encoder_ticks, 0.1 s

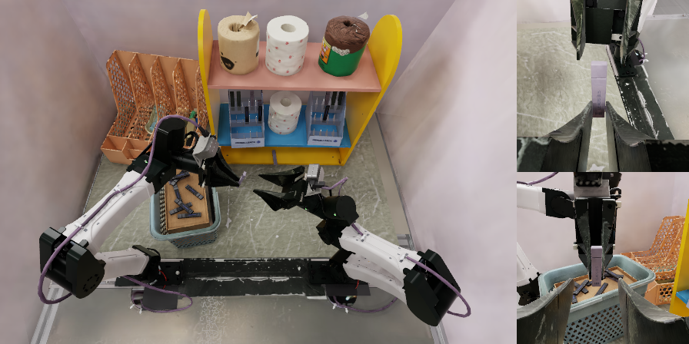R joints 41 52 17 65 -29 19, 165 -42 314, 26 86 44, 96 -27 -4, 46. L joints -29 70 59 -12 74 18, 182 26 299, -22 -97 -11, -97 22 7, 13. Camera -178 -8 951, 51 -3 -86, -1 -100 3
2509,2639,2243,2783,1722,2263,46,1722,2844,2724,1917,2892,2249,13

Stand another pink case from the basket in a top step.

2511,2636,2240,2774,1728,2259,46,1724,2847,2733,1914,2894,2246,0
